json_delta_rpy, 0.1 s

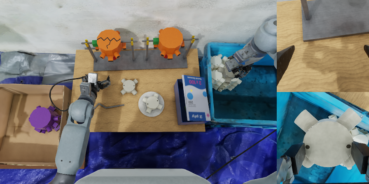R 490 -420 335, -1 0 -100, 90 43 0, 62. L 532 224 205, 79 -9 -60, -11 -99 0, 101. Camera 143 1 1184, 28 1 -96, 0 -100 -2

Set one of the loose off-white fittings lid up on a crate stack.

{"right": {"position": {"x": 6.0, "y": -20.2, "z": -13.4}, "rotation": {"roll": -0.2, "pitch": 0.0, "yaw": -3.0}, "grip": 0.21}}
